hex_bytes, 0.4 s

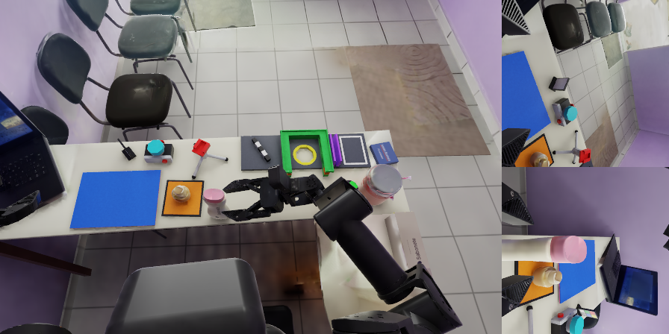R -70 795 288, -93 37 0, 1 1 100, 61. L -520 640 276, 29 58 76, 93 0 -36, 103. Camera 919, 0 89 45, 100 0 0

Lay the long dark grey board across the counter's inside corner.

80380867D7F98028042B3800800800800800800000
